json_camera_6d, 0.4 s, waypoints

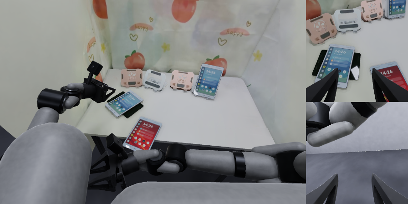R -175 209 415, -93 25 -26, -34 -41 84, 46. L -189 -57 651, 52 -15 84, 80 43 -42, 47. Base. Camera 675, 0 -71 -71
{"right": {"position": [-0.175, 0.209, 0.415], "rotation": [-0.107, -0.875, -0.473, -0.345, -0.413, 0.843], "gripper": 0.046}, "left": {"position": [-0.189, -0.057, 0.651], "rotation": [0.296, -0.893, -0.338, 0.800, 0.425, -0.423], "gripper": 0.047}, "base": [0.000, 0.000, 0.000]}

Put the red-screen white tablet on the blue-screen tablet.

{"right": {"position": [-0.156, 0.134, 0.467], "rotation": [0.243, -0.968, -0.069, -0.055, -0.084, 0.995], "gripper": 0.046}, "left": {"position": [-0.188, -0.057, 0.651], "rotation": [0.296, -0.893, -0.338, 0.800, 0.425, -0.423], "gripper": 0.047}, "base": [0.000, 0.000, 0.000]}
